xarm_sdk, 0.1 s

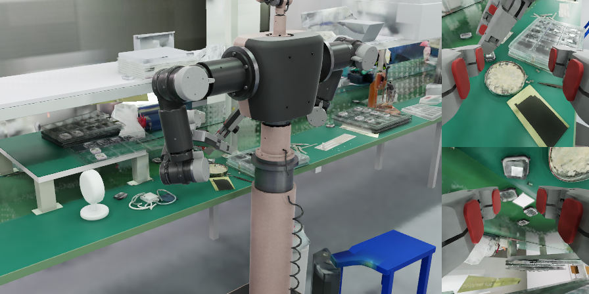R 521 -123 71, 48 38 -79, -63 78 -1, 62. L 380 -51 129, 35 -80 -49, -91 -40 0, 106. Base. Camera -1159 1208 860, 72 -60 -34, -64 -77 0
right.set_servo_cartesian([521.1, -123.0, 71.0, -179.3, 38.0, -140.6])
right.set_gripper_position(497)
left.set_servo_cartesian([379.8, -50.7, 128.5, 179.9, -60.5, -66.0])
left.set_gripper_position(850)
base.move(0.0, 0.0, 0.0)

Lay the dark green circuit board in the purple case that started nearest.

right.set_servo_cartesian([506.2, -131.1, 94.2, -179.3, 38.0, -140.6])
right.set_gripper_position(464)
left.set_servo_cartesian([379.8, -50.9, 128.6, 179.9, -60.6, -66.1])
left.set_gripper_position(848)
